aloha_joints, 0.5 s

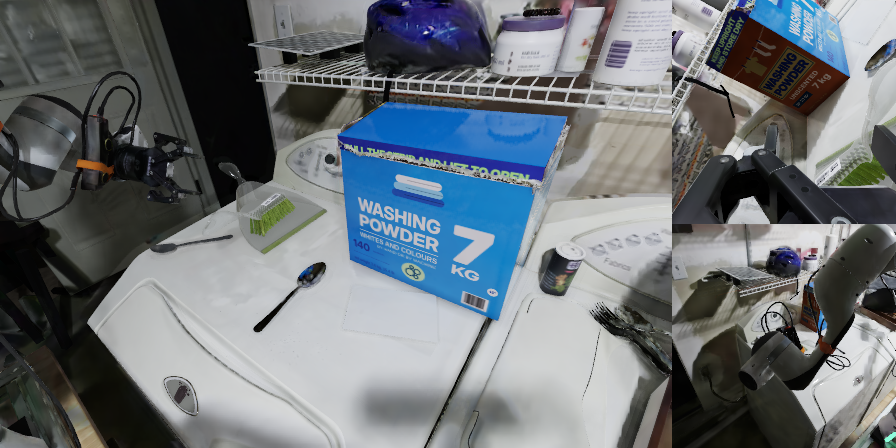R joints 14 21 35 -126 -76 76 30, 478 141 164, 46 -88 -15, -50 -11 -86, 68. Camera 200 -482 451, 61 55 -57, 63 -77 -7
[0.250, 0.370, 0.614, -2.197, -1.331, 1.335, 0.521, 0.79]

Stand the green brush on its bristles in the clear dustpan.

[0.251, 0.281, 0.631, -2.214, -1.286, 1.344, 0.442, 1.00]
